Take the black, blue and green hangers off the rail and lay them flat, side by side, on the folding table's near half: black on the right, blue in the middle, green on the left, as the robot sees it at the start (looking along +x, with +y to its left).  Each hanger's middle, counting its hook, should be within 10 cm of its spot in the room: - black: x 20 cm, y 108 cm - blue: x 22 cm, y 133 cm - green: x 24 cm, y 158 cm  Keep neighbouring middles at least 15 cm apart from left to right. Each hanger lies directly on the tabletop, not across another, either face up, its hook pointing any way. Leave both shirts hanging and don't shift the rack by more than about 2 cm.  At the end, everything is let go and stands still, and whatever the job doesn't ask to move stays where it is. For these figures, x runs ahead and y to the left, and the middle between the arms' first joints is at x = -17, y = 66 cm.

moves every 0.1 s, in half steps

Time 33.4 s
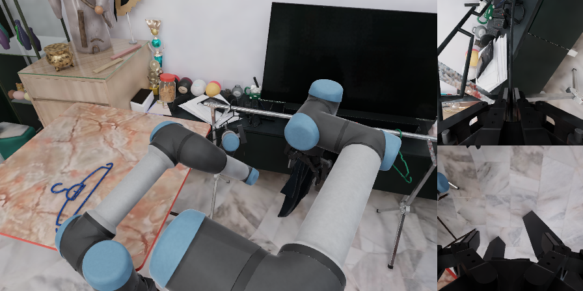C540 R563665406499600500563501422085 L513748564500553584528581449006

L465452330429548484494
L450450287425548479494
L438448249421546475494
L447458295439534480494
L441456273439530477494
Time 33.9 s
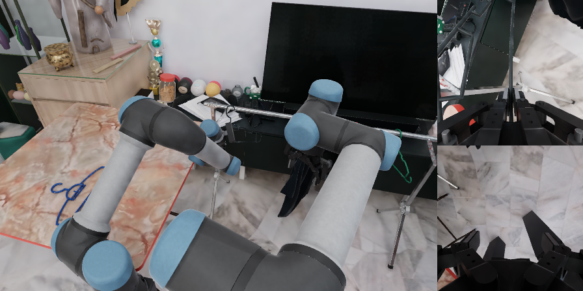C540 R563665406499600500563501422085 L507742535524579556519553417006

L437454260439528474494
L432450237438526473494
L445458291450520478494
L447458292453516478494
L450460308457514479494
